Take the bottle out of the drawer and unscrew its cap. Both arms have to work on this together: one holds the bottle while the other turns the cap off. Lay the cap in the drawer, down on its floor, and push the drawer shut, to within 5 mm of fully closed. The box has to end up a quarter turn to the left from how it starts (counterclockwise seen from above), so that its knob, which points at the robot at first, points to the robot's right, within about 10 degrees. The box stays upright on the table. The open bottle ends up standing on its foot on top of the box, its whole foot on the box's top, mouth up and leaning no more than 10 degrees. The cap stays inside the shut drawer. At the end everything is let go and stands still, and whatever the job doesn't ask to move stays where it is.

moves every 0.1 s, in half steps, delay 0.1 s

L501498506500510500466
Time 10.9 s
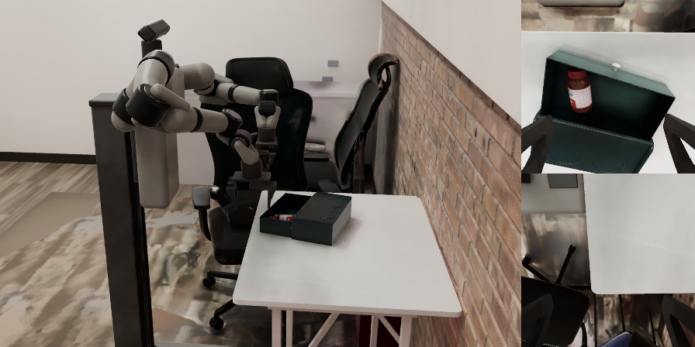C520 R497671647501600500600499490089e438584597 L506673735500600496508504600089e452616802

L501498514502518500466
L506496522502528500480
L506494524502536500500e522460498
L508492525502536498500e524456498
L515486531503534494500
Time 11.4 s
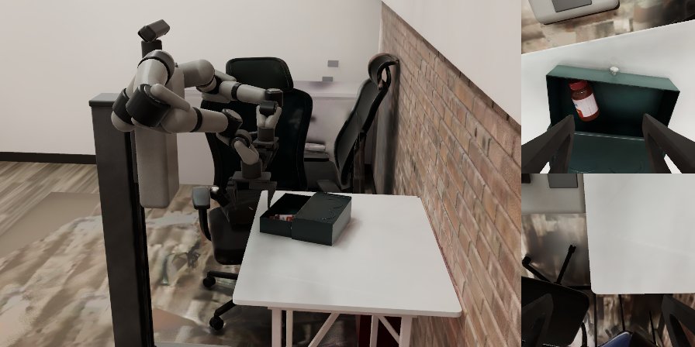C520 R497671647501600500600499490089e438584597 L505673738497600496531505595055e454614801

L514490525504522496500
L508496517502522498500
L503496516502526500500e514482495
L508496517502524498500e514480495
L509494513502514498500
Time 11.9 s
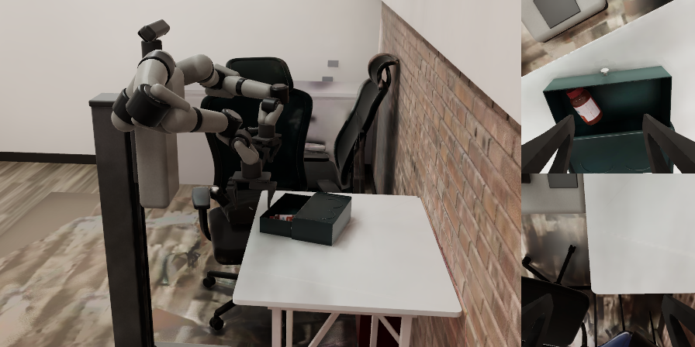C520 R497671647501600500600499490089e438584597 L505672744498600497553503585055e457609800

L509494513502512498500
L507496513502516498500
L507498513502518498500
L509498513502516498500
L507494511502514498500
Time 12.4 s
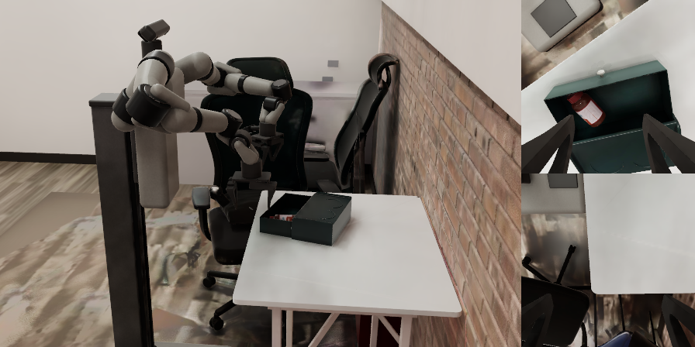C520 R497671647501600500600499490089e438584597 L507671747498600498565503576055e459606800

L505492512502512498500
L503496512504514498500
L501496512504516498500
L501494512502514498500
L501496514502514500500
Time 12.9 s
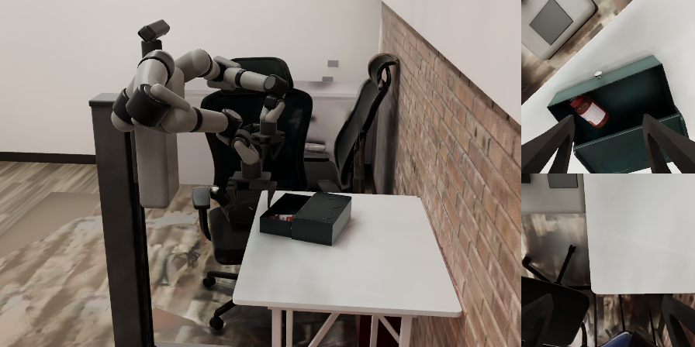C520 R497671647501600500600499490089e438584597 L507670748499600498573502569055e459602800

L499500512502512500500
L499500512502512500500
L497502510502514502500
L501500514502514500500e496454498
L501498508500510498500e498446498
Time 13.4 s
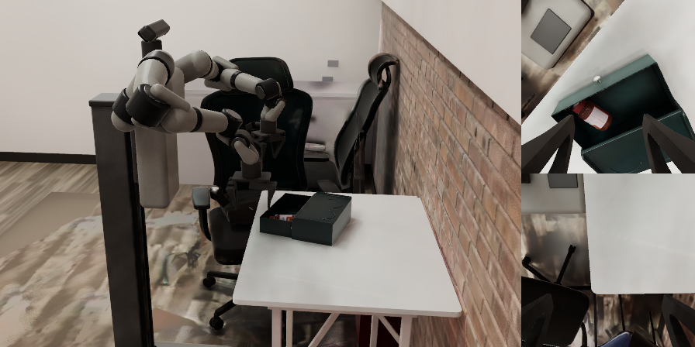C520 R497671647501600500600499490089e438584597 L505671750497600498582504558055e457601801

L518488516503502494500
L517490511503500494500
L504500504
hold
L502502502
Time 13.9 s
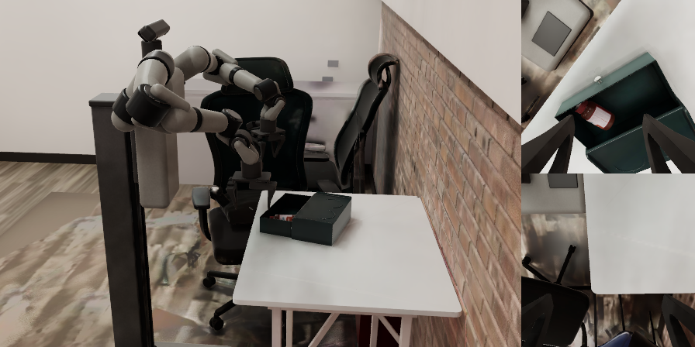C520 R497671647501600500600499490089e438584597 L507669751499600499582501557055e457596801

hold
L504500502
hold
hold
hold
hold
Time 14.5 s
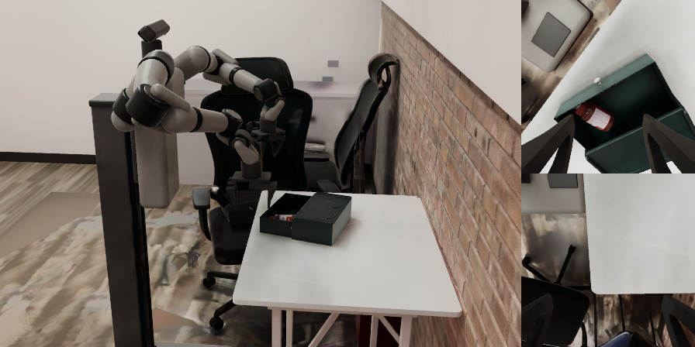C520 R497671647501600500600499490089e439585597 L507669752499600500582501557055e457595801

R505504516500492500471
R509510531498484500471
R515516557498472502484
R520518568498464502500
R516510549500474500500e542498522
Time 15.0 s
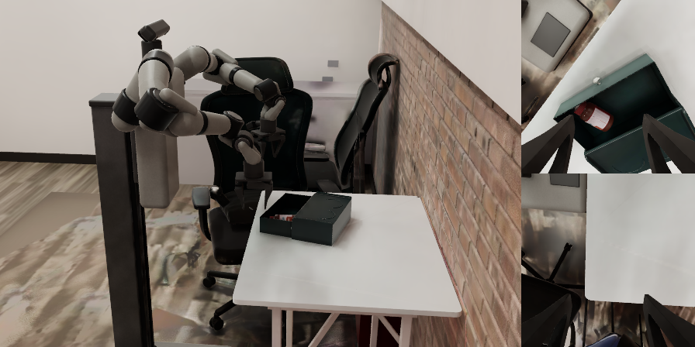C520 R500674655501600498600499507059e445587600 L507669752499600500582501557055e457595801

R514512549500476500500e543494526
R525512554496470498500
R523508550498474496500
R513510553500474500500
R517516555498470500500
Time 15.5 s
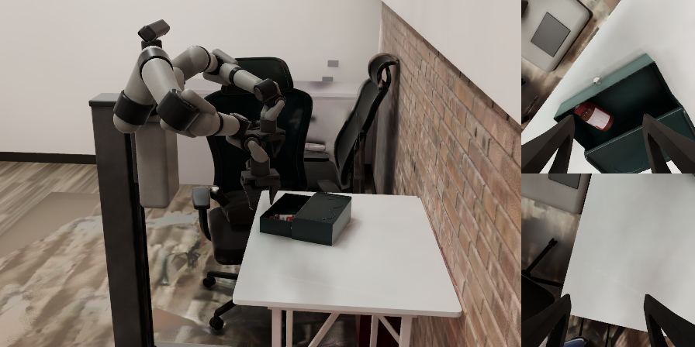C520 R503677666501600498597499525059e455589605 L507669752499600500582501557055e457595801

R514512547498476500500
R511512551498474502500
R519518555496470502500
R514514545498476500500
R511512551498474500500
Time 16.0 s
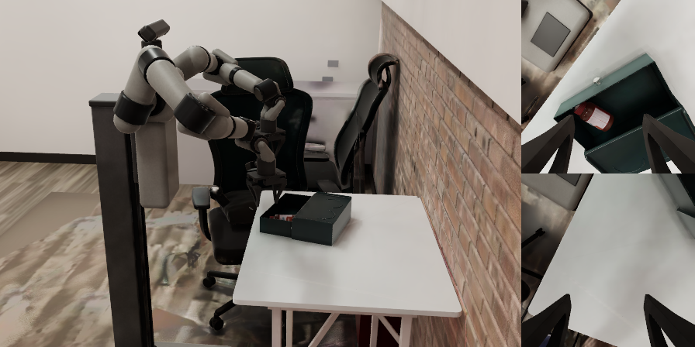C520 R507681678501600496589501546059e464593612 L507669752500600500582501557055e457595801

R515518553496470500500
R512512547498476500500
R511512551498474502500
R517520555496468502500
R514514545498476500500
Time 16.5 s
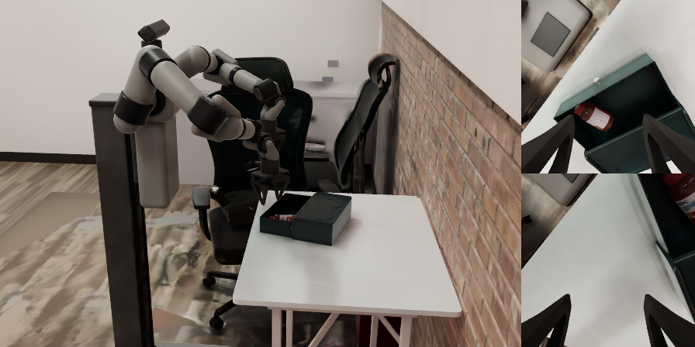C520 R511684689502600494576502565059e471596620 L507669752500600500582501557055e457595801

R509512551500476500500
R515518557498470500500
R510514547498478500500
R509512553498476502500
R517516559498468502500
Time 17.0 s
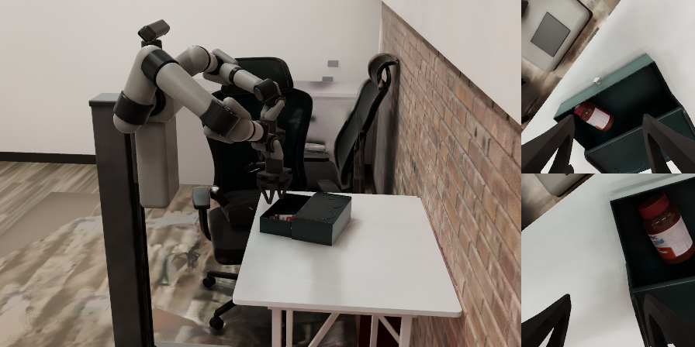C520 R514688701503600493560504580059e478600630 L507669752500600500582501557055e457595801

R514512549500478500500
R508512547500476500500
R512518547496470500500
R511514537498478500500
R505512538500476502500
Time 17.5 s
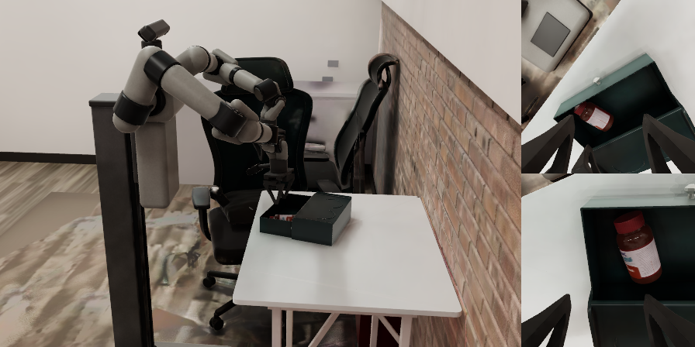C520 R518692713505600492539506592059e482604640 L507669752500600500582501557055e457595801

R509518529498472502500
R508518525498478500500
R502512526500480500500
R504512522500480500500
R505514516500482500500
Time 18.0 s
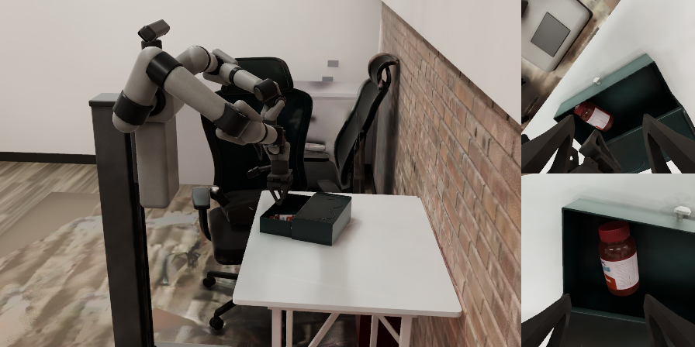C520 R519696717505599490520509598059e484606647 L507669752500600500582501557055e457595801

R503512516500486500500
R501508514502490500500
R501506512502490500500
R503508510500490500500
R503510510500490500500
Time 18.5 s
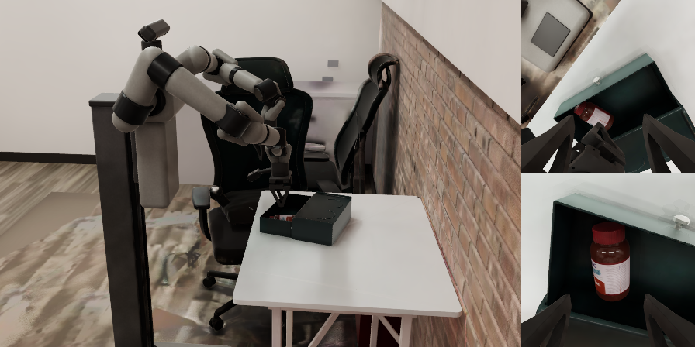C520 R520699719506599490510509599059e484607650 L507669752500600500582501557055e457595801

R501508512500488500500
R501506508500492500500
R501502506
R498500504
hold
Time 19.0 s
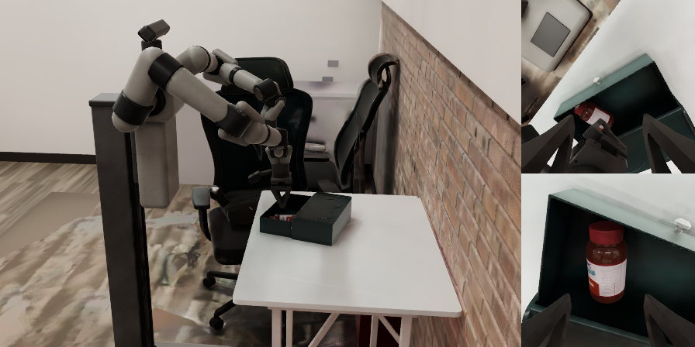C520 R520700720507599490505510599059e484608652 L507669752500600500582501557055e457595801

hold
R502514500
R502526498
R503544494
R501548494502498502500
R498536496
R496530498
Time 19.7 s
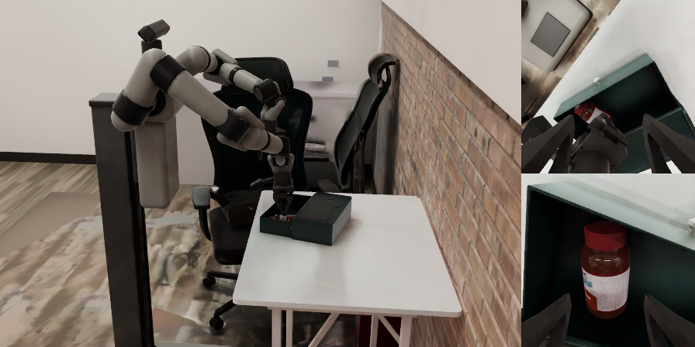C520 R522707719507599491505508600059e484612654 L507669752500600500582501557055e457595801

R498526502
R498528500
R498524498
R496516498
R496512498
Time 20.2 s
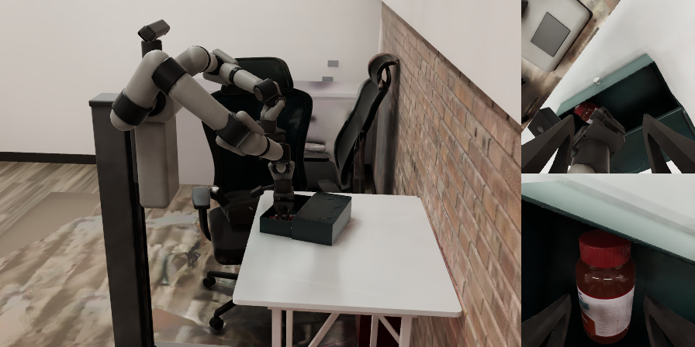C520 R522713719507599492505508600059e483615656 L507669752500600500582501557055e457595801

R498512500
R498514498
R498514498
R498514498
R498512500
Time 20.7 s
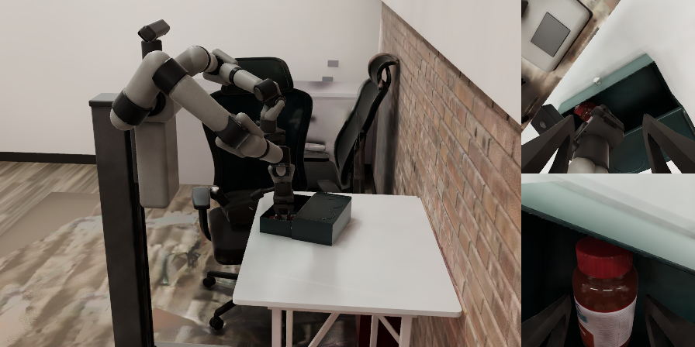C520 R522716719507599492505508600059e483616657 L507669752500600500582501557055e457595801

R496506500498498500460
R496504500500498500460
R498502500500500500460
R500502498500500500460
R498502498500500500460
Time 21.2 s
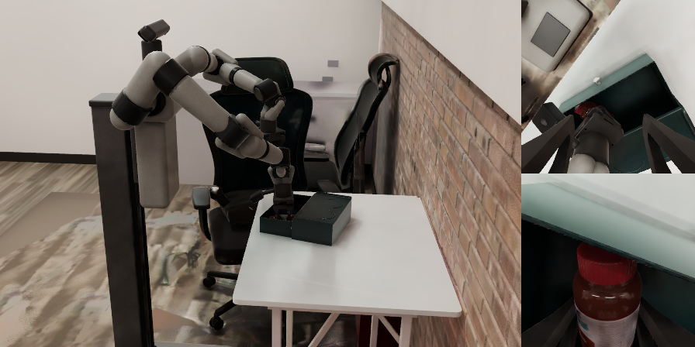C520 R522716719507599491504508600043e483617658 L507669752500600500582501557055e457595801

R498502498500500500460
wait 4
R500494500
R500486500
R502476498
R506466497 Le501474494
R508472497 Le501468494
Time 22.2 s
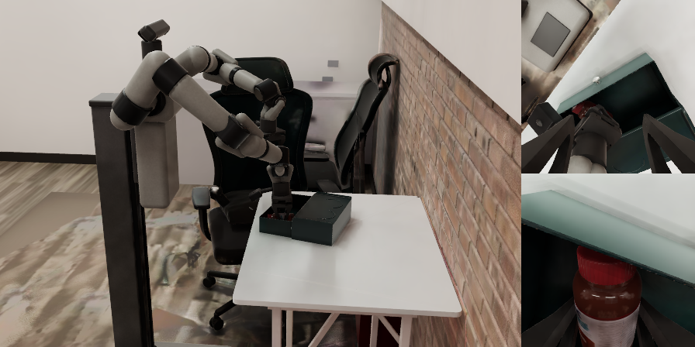C520 R521714720506600492503508600043e483616656 L507670752498600500582502557055e457595800

R510472497 L506492501
R508468497 L508494499
R510470497 L494504501
R510470497 L494506501e501472492
R508466497 L496504498e503468490
